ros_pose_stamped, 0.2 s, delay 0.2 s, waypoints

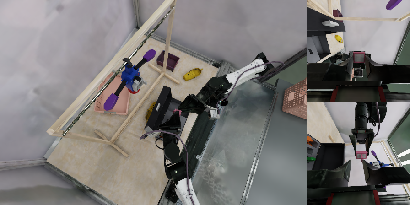R 177 -25 280, 26 96 1, 7 -3 100, 41. L 192 18 299, 49 -87 -9, 4 -8 100, 40. Camera 206 209 1007, 14 -27 -95, -89 -46 0
right_pose: {position: {x: 0.1769, y: -0.0251, z: 0.2803}, orientation: {x: 0.120, y: 0.693, z: 0.707, w: 0.067}}
right_gripper: {position: 0.0412}
left_pose: {position: {x: 0.1924, y: 0.0179, z: 0.2993}, orientation: {x: 0.713, y: 0.187, z: 0.172, w: 0.653}}
left_gripper: {position: 0.0397}

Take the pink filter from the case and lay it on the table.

right_pose: {position: {x: 0.1811, y: -0.0127, z: 0.2993}, orientation: {x: 0.115, y: 0.675, z: 0.726, w: 0.070}}
right_gripper: {position: 0.0400}
left_pose: {position: {x: 0.1924, y: 0.0179, z: 0.2994}, orientation: {x: 0.715, y: 0.186, z: 0.166, w: 0.653}}
left_gripper: {position: 0.0000}
